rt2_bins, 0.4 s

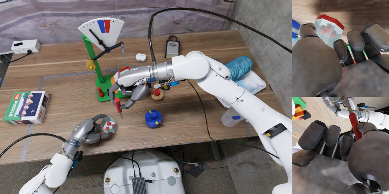R 382 52 260, -45 45 -77, -70 -71 -1, 12, tips -40 -154 232, -40 -175 233, -14 -136 142, 7 -136 145, 23 -141 130. L 400 135 28, 17 -73 -67, 97 22 0, 59, tips -43 130 233, -43 205 234, -12 139 144, 10 141 147, 28 145 133. Camera 98 -4 788, 50 -7 -86, -13 -99 0

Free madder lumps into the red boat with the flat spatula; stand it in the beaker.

0 119 99 104 128 128 128 255 128 128 128 128 128 128 128 128 128 128 128 128 128 128 128 128 128 128 128 128 128 212 128 128 128 128 128 128 128 128 128 128 128 128 128 128 128
